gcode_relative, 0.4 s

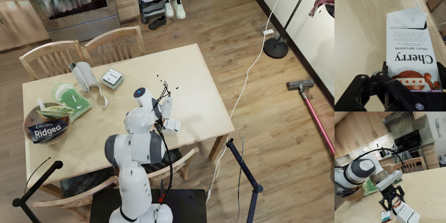R 566 -94 118, -7 -35 -93, -98 18 1, 69. Camera -100 -114 1575, 45 0 -89, -1 -100 -1

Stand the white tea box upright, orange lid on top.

G91 G1 X-2.3 Y-11.7 Z3.6 A20.7 B-3.5 C-0.7 S29.5
